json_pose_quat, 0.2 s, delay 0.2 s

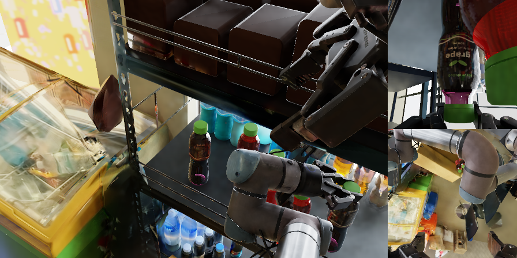R 255 -17 739, 49 34 -80, -61 79 -4, 88. L 354 -467 240, -47 -80 -37, 86 -51 2, 41. Camera 65 233 965, 61 -47 -63, -61 -79 0
{"right": {"position": [0.255, -0.017, 0.739], "rotation": [0.303, -0.310, 0.897, 0.084], "gripper": 0.088}, "left": {"position": [0.354, -0.467, 0.240], "rotation": [0.284, 0.723, 0.403, -0.484], "gripper": 0.041}}

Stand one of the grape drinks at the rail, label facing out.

{"left": {"position": [0.340, -0.447, 0.237], "rotation": [0.381, 0.625, 0.539, -0.417], "gripper": 0.028}}
